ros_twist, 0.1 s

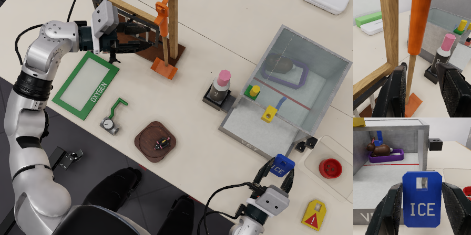R 323 -203 107, 100 -2 -4, -2 -100 -1, 43. L 390 190 218, 63 -75 -23, -74 -66 11, 32. Camera 145 -36 849, 20 12 -97, 52 -85 0

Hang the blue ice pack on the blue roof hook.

right_twist: {linear: {x: 0.105, y: 0.103, z: 0.027}, angular: {x: 0.02, y: -0.28, z: -0.01}}
right_gripper: {position: 0.000}
left_twist: {linear: {x: 0.000, y: 0.000, z: 0.000}, angular: {x: 0.00, y: 0.00, z: 0.00}}
left_gripper: {position: 0.033}
